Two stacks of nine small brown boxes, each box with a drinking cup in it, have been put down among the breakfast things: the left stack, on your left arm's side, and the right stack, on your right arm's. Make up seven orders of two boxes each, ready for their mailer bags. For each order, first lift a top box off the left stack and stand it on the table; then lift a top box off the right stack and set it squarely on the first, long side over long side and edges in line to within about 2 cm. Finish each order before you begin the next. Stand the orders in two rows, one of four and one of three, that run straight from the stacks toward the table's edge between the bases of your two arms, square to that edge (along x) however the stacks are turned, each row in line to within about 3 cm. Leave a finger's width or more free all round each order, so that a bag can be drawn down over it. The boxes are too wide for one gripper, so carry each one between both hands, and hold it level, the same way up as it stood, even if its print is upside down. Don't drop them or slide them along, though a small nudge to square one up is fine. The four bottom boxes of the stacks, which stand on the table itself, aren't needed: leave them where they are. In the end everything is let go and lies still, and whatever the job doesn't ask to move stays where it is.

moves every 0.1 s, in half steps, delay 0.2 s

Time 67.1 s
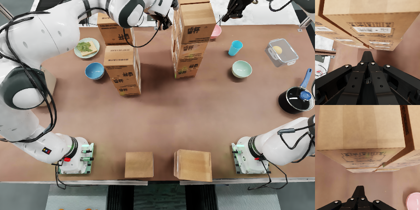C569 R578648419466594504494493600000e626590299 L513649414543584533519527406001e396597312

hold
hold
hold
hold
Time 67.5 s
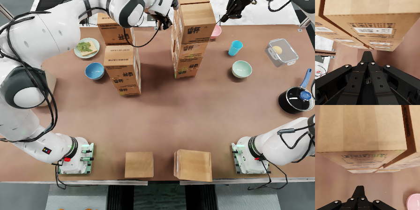C569 R578648419466594504494494600000e626590299 L514649415543584533519527406001e396598312

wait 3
R482500506498502500500 L510500504498496502500
R460502512498504502500 L524500510498492502500
R438502514 L544500516498492502500
R424502513 L560502520500492500500
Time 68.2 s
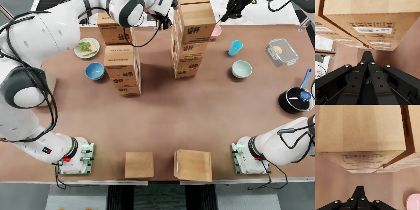C569 R577648419465594504493493600000e625590299 L513649415543584532519526405001e397598313

R424502513 L568506524502492500500
R428500512 L566508528502492500500
R434498508500504500500 L562506524504492498500
R440496502500502502500 L558502520504494498500
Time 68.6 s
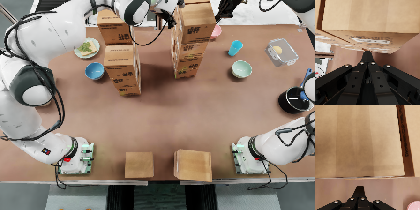C569 R567649420465594503493494600000e622591302 L520648415543585531520525405001e400601316

R446494498500502504500 L550500514504494496500
R442492490500502508500 L552496506504496492500
R444492488498502508500 L552496500506496490500
R446492486498502508500 L550496498506498490500
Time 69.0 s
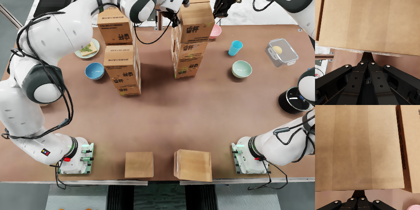C569 R563649422465594503493494600000e620593305 L523649417542585531520524405001e404605319

R450492484498502508500 L546496494506498490500
R454492480498502508500 L542496490506498490500
R456470480498502508500 L540474490506498490500
R460448478498500508500 L540452488506498488500
R460426470498500508500 L536426480506498488500
R462410464498502506500 L532408470506498490500
R458422438500502506500 L520416440504500490500
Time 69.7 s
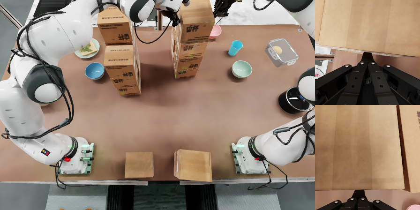C569 R563647422465594503493494600000e620592305 L524647417543585531520525405001e404605319

R457440414500504504500 L511430416500500488500
R459460410 L509454414500500488500
R451472392502504502500 L499470400498500490500
R445478378 L491478396500498490500
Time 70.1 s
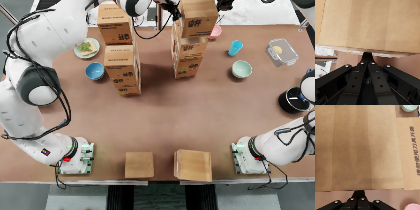C569 R563637419465593504493493600000e622592303 L523637413544584532520526405001e402602316

R445482376502504504500 L489480398500498490500
R443484370502506506500 L485482396502498490500
R443486368504506506500 L481482394504500490500
R445490372504506506500 L481484398506500490500
